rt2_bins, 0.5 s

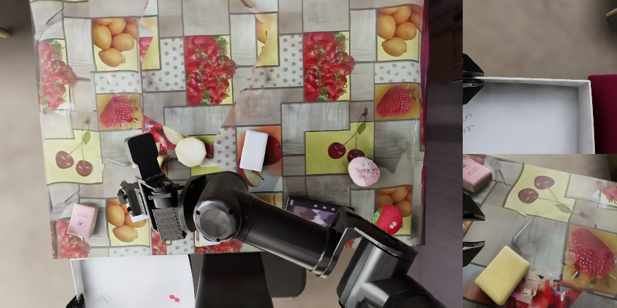R 135 219 67, 3 50 -87, 26 -84 -48, 22. L -206 401 -74, 40 4 -91, 6 -100 -1, 3. Camera 296 18 875, -11 -1 -99, 1 -100 1

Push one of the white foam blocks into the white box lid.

0 128 127 128 127 127 129 206 128 127 128 128 128 128 255
